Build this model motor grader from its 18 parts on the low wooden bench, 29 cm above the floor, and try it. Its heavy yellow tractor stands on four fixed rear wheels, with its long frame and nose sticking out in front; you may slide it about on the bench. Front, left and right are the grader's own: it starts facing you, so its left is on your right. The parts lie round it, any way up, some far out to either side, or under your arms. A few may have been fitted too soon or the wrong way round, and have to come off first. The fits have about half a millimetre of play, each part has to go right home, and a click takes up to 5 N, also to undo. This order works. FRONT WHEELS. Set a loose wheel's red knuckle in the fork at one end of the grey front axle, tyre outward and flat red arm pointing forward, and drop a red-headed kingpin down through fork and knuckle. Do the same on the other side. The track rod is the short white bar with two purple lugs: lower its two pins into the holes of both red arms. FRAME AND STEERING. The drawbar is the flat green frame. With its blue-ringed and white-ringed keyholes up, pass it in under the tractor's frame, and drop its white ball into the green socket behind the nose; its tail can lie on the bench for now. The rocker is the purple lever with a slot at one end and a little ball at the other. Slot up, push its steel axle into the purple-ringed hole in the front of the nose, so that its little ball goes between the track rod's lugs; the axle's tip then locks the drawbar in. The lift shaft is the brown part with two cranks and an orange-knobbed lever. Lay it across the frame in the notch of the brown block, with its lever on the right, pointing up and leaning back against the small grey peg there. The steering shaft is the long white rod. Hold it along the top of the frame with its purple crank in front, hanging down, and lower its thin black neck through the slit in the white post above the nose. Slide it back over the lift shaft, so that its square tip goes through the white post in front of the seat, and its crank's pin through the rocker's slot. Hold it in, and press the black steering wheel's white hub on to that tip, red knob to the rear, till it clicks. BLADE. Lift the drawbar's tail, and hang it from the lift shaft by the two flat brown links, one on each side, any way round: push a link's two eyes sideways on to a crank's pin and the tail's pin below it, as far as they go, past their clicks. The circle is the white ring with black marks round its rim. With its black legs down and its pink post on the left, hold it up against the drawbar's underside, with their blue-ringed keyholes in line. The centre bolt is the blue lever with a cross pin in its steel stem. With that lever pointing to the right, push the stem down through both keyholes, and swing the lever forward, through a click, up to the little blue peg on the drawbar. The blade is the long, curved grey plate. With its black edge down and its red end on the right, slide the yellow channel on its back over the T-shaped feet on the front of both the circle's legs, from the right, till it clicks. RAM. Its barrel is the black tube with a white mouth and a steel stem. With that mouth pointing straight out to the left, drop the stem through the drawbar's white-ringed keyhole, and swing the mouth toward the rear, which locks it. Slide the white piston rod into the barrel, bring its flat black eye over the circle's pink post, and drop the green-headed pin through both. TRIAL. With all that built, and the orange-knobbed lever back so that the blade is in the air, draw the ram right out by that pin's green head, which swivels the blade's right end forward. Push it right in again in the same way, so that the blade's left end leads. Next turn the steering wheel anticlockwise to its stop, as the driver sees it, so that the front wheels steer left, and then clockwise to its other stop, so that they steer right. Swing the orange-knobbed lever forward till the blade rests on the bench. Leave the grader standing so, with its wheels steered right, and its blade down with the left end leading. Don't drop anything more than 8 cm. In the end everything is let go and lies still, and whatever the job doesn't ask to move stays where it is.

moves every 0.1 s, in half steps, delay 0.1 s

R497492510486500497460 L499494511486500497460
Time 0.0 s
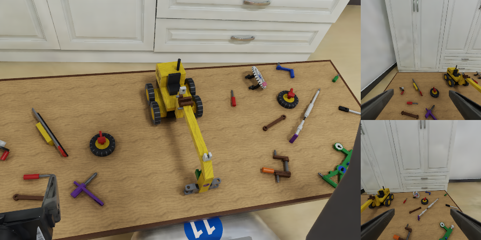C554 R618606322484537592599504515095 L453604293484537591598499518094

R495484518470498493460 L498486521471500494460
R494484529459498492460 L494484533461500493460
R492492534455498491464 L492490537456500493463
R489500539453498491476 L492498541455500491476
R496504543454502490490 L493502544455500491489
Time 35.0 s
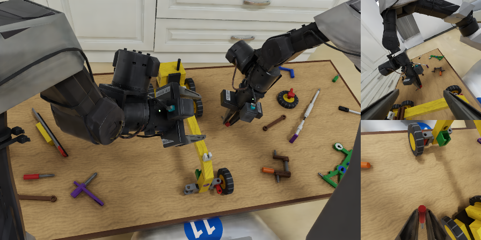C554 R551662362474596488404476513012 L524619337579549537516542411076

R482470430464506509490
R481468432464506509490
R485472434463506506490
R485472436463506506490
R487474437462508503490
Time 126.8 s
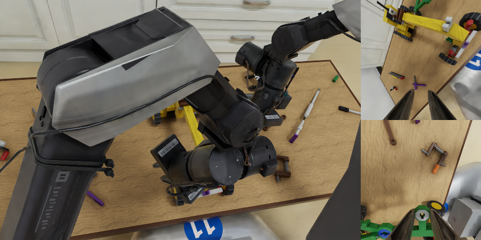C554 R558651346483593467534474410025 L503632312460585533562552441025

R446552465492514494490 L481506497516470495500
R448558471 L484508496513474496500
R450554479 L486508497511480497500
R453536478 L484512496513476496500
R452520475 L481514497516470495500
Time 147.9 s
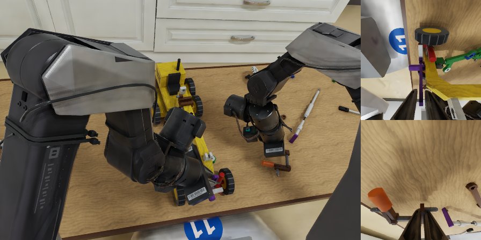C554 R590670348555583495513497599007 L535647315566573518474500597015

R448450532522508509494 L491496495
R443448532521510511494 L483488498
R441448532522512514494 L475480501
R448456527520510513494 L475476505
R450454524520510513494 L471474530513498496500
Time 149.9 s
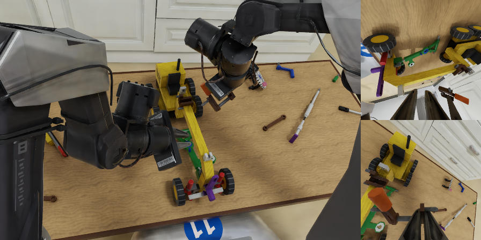C554 R544632367518592536577464553007 L520638334569560540470473591015

R441500506516518526494
R445498503514520525494
R464500500508512515494
R467504499506508514494
R469506500508512515494
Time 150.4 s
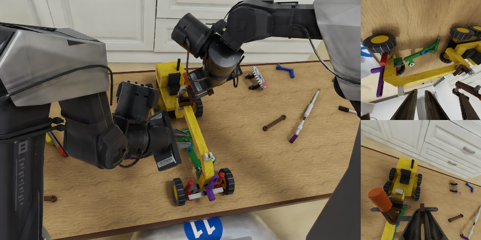C554 R533631369506589544589475537007 L520638334569560540470473592015

R470508498508512515494
R477506497504506509494
R486510497502504505494
R489514499502504505494
R489514499502504505494
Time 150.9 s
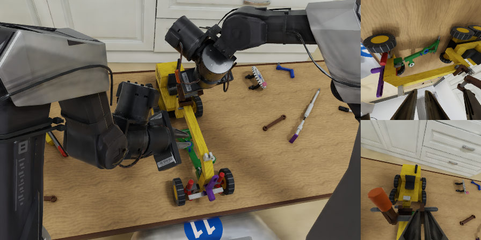C554 R528633369502588548594482529007 L520638334569560540470473592015

R492514498503502504494
R491514500503502504494
R494512499501502503494
R496506500
hold
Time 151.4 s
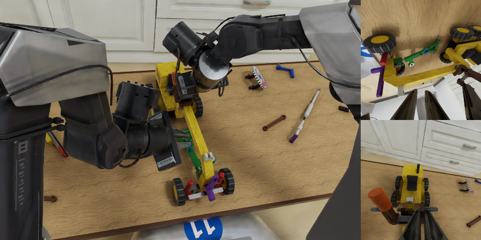C554 R526636370500587549595485527007 L520638334569560540470473592015

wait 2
R500506500
R502512501
R504510502
R505504503
R507502504500500504494
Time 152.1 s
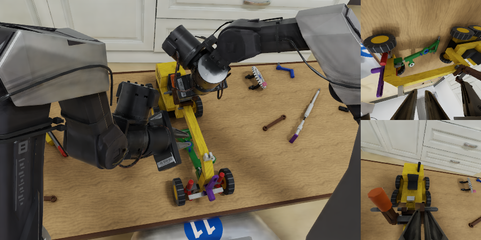C554 R526638369500587549595485527007 L520638334569560540470473592015

R509502505498500508494
R510500503496500512494
R509500505496500512494
R510502503496500512494
R510502503496500512494
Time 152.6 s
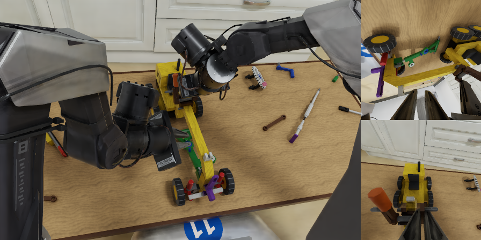C554 R526638370492588547596495527007 L520638334569560540470473592015

R508506502498500508494
R507508504
R506514501
R504520500
R504524500
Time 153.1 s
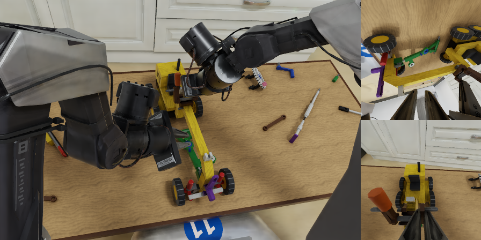C554 R526639370486587547596501527007 L520638334569560540470473592015

R504522500
R504522500
R504522500
R504522500
R504522500
R504522500
R504522500
R504522500
R504522500
R504522500
R504522500
R504522500
R504522500
R502510501
R502498501498502499494
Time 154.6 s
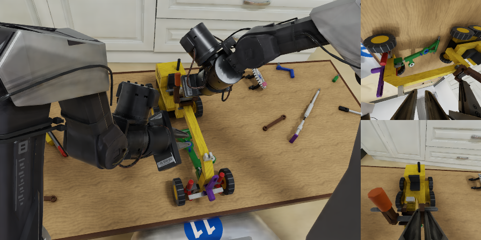C554 R526639370486587547596501527007 L520638334569560540470473592015

R502494501
R502488501
R498488499502500492494
R494490499505500487494
R488492496505498482494
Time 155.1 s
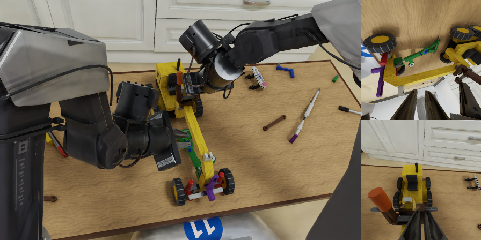C554 R527637370491587548597496526007 L520638334569560540470473592015

R485496490504498479494
R484502492502498487494
R486506493
R496506495
hold
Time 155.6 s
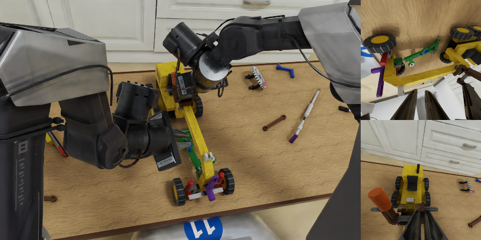C554 R526636370499587549595486526007 L520638334569560540470473592015

hold
hold
R500506500
R502512501
R506510501
R512504504
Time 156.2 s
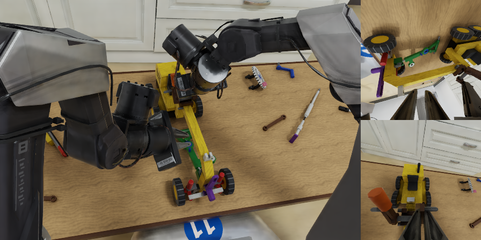C554 R525638369499587550595486526007 L520638334569560540470473592015

R511500505500500504494
R510500507498500508494
R511500505497500510494
R511502505496502512494
R509504505495502513494
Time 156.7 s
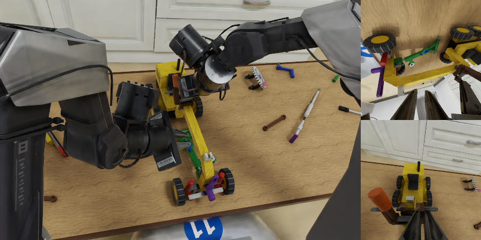C554 R526638369495587548596491527007 L520638334569560540470473592015

R509504505495500513494
R505506503498500508494
R504510502
R502514501
R500518500
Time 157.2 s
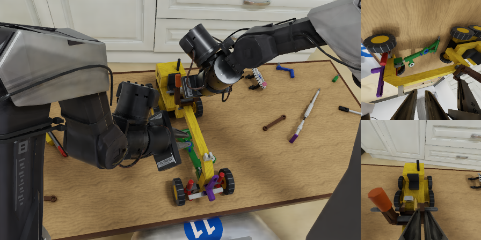C554 R527640370487588547596499527007 L520638334569560540470473592015

R500514500
R501510498
R501506498
R501504498
R500504500
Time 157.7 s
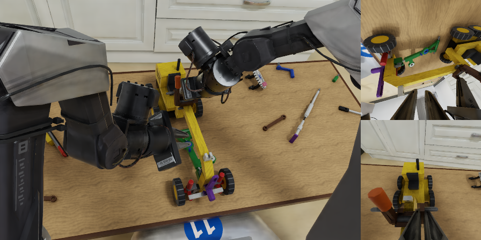C554 R527641370488587547596499527007 L520638334569560540470473592015

R502504501
R503504499
hold
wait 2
R500502500497500501514
R500502500497500501510
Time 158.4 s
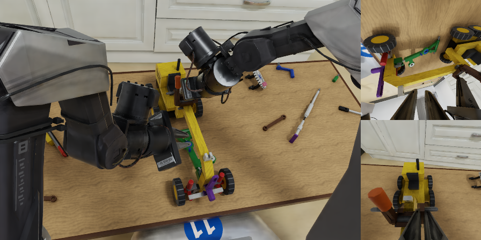C554 R527641370487588547596500527007 L520638334569560540470473592015

R500502500500500500507
hold
hold
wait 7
R502480492 L476484508505500498500
R504464484 L452470516509502496500
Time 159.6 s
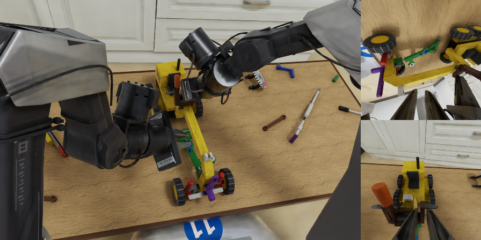C554 R527642370487588546596500527016 L520638334570560540471472592015

R514460489502494496515 L440472543515500492500
R520468497504488493515 L440482564520498492500
R529476504502486487509 L441496571522496493500
R522484505500490491500 L456502556515496497500
R528494515501484489500 L469506534507496499500
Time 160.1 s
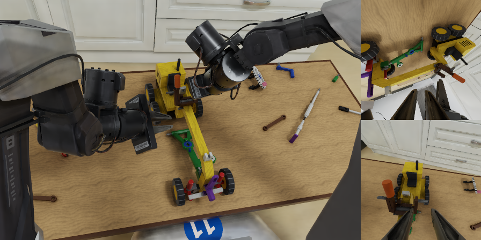C554 R531636368489588546594493535030 L509633343575549545472463588015

R541506525502474483500 L481504519505498498500
R553512532502472479500 L489502512
R557512534502474479500 L494502508
R558510532500474478500 L499498506
R559510530500472478500 L500496504
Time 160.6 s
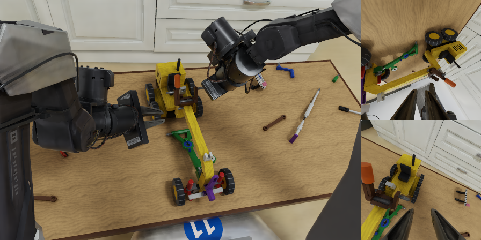C554 R539637372493589545581479555031 L506634346574548547470461587015

R559510530500472478500 L501498503
R561512529500474478500
R561512527498474477500
R561512525498472479500
R561512522498472479500
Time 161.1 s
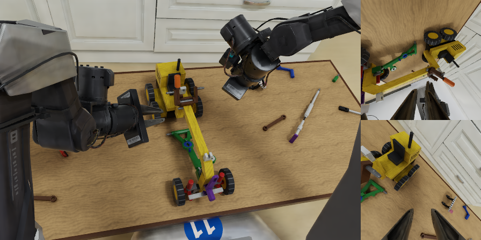C554 R553641379499590544553463576031 L506634346574547547470460587015

R563512521498474479500
R561514518498472479500
R561516518497472480500
R562518514495472479500
R564518515495472479500
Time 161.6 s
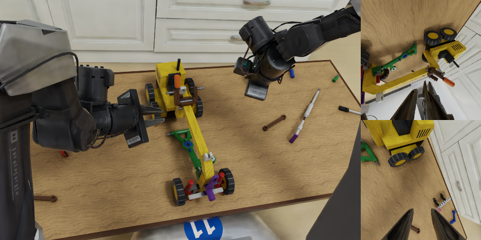C554 R566645382505591542521458588031 L506634346574547547470460587015

R565518513495472479500
R564520511495472479500
R566520507495472479500
R564522506495472479500
R565522504492472480500
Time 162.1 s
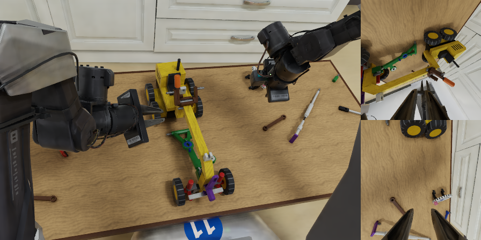C554 R580649384510591540486462591031 L506634346574547547470460587015

R566522502492472480500
R567522501492472480500
R566524498492472480500
R567524496491472482500
R567524492491472482500
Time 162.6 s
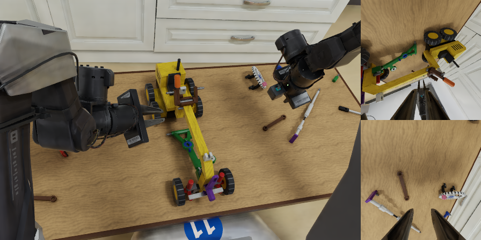C554 R594655384515591537453473584031 L506634346574547547470460587015

R568522490489472481500
R566520489489472481500
R566518489491472482500
R561516486492476485500
R544512489494486490500
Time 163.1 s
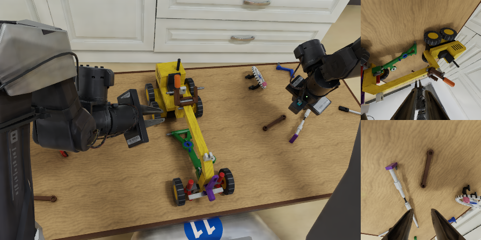C554 R608660382520592535428490568031 L506634346574547547470460587015

R531514496495492493500
R524518501496492495500
R523522498496492495500
R520522497496494495500
R516518495
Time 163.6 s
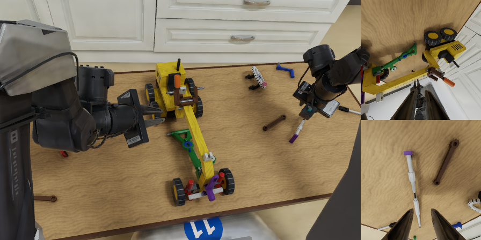C554 R614663382522591534421496561031 L506634346574547547470460587015

R513516497496496498500
R514516498496496498500
R514514498496496498500
R513512497
R508508497
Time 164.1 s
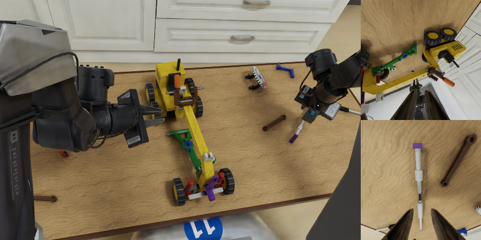C554 R617666381522592533419499558031 L506634346574547547470460587015

R504506497
hold
hold
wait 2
R504512506
R506522510501498498500
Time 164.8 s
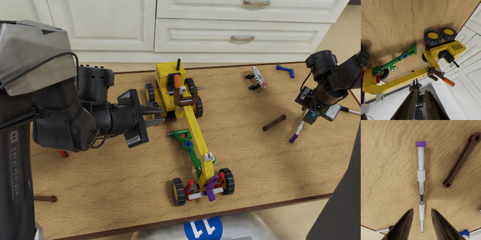C554 R618667381522592532419500558031 L506634346574547547470460587015

R508526511
R506524510
R504516509
R504514506
R504512506
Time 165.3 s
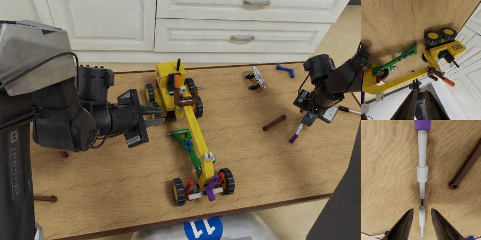C554 R619672383523592532418500557031 L506634346574547547470460587015

R504514506
R504514509
R504512506
R502508505
R500504504502500501469
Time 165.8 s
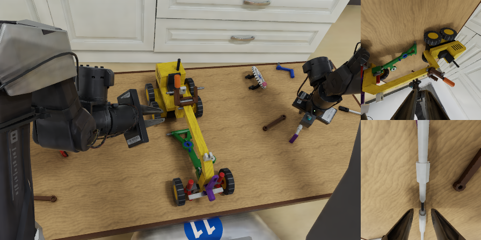C554 R620675384523592532418500557031 L506634346574547547470460587015

R500500504502500501469
R501500503502500501483
R501500503500500500490
R499498502500500500490
R500500500500500500490
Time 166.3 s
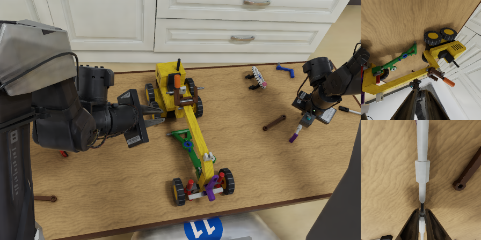C554 R620675384523592533418499557011 L506634346574547547470460587015

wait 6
R490470502
R480440503
R455410508502492501490
R431392516506486501490
R416390511505484503490
R408394504505482503490
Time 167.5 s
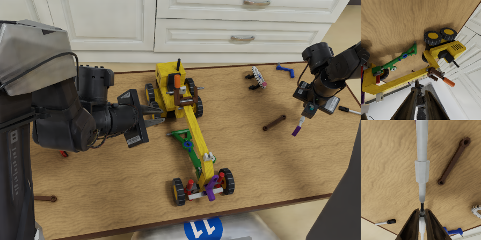C554 R614661383523592531416503554011 L506634346574547547470460587015

R400406494504478502490
R393416485503476504490
R399436482503478504490
R408450482503480504490
R415458477501480503490
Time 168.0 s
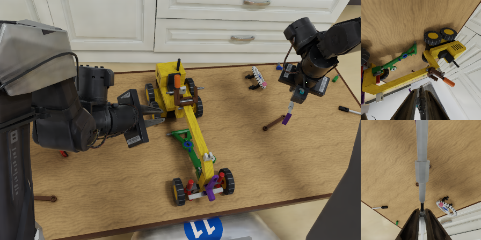C554 R594643380519592534409504541011 L506634346574547547470460587015

R417464473502480501490
R418468471502480501490
R417472469499480502490
R419472465501480503490
R420474463502480501490
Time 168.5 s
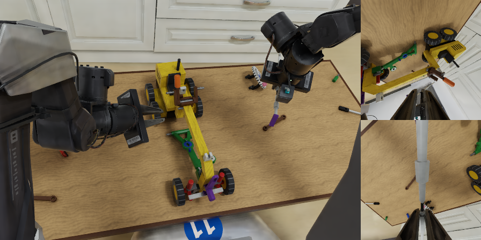C554 R579637375515592536404504529011 L506634346574547547470460587015

R422474460502478501490
R423474458502478501490
R424474454502480501490
R425476453504480502490
R425478448504478502490
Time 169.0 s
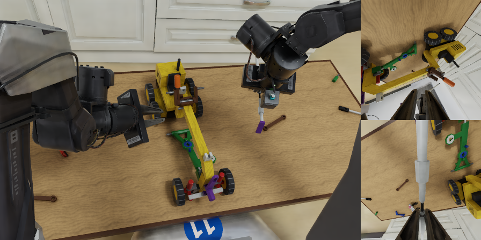C554 R562630366510591540401505513011 L506634346574547547470460587015

R427478445504478502490
R430478444504478502490
R431482442504478505490
R433488438504478505490
R434490437505478503490
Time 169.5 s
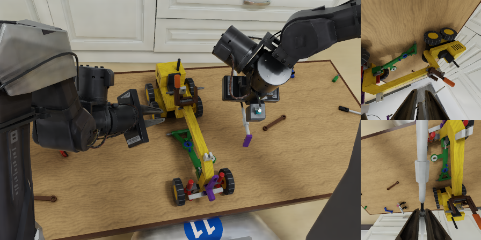C554 R547626355503590544400504497011 L506634346574547547470460587015

R439504435505476503490
R443518432505476503490
R452528431504478500490
R462538438503480499490
R472540450503484499490
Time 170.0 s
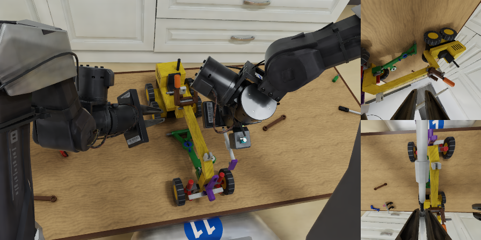C554 R535628342493588548402503482011 L506634346574547547470460587015

R482536461503488499490
R484530469502492501490
R486524475502494501490
R492514485
R497512489
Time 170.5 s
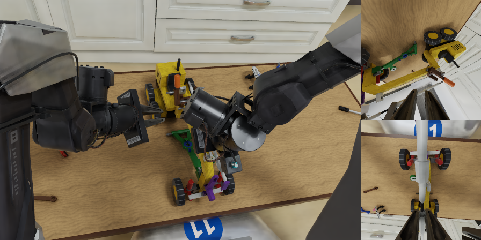C554 R531636335490587548403503475011 L506634346574547547470460587015

R499514493
R498516495
R498516495
R498516495500498500490
R498518495
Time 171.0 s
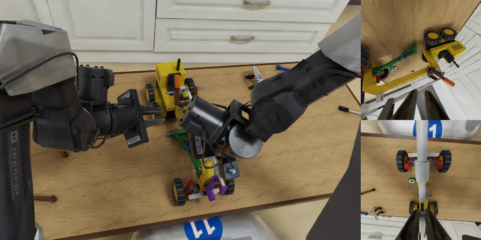C554 R530639334489587549404502474011 L506634346574547547470460587015

R500512496
R500506496
hold
hold
hold
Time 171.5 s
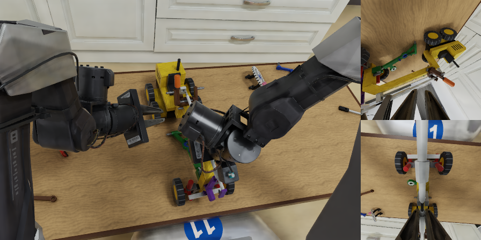C554 R530641333489587549404503473011 L506634346574547547470460587015

R500504500
R498508499
R501512498
R501514498
R503514499
R500514500
